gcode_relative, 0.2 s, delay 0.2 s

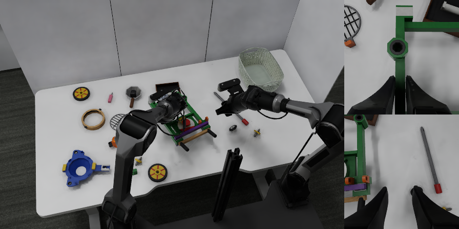R 296 -139 171, 49 11 -86, 22 -98 0, 31. L 359 96 85, 39 16 -91, 31 -95 -3, 12. Camera -433 230 1231, 57 -12 -81, -21 -98 0

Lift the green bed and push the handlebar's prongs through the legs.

T1 G91 G1 X4.6 Y-20.4 Z3.9 A0.1 B0.0 C-1.9 S31.8
T2 G91 G1 X-10.2 Y-6.2 Z-6.7 A-0.3 B0.8 C-2.2 S0.0
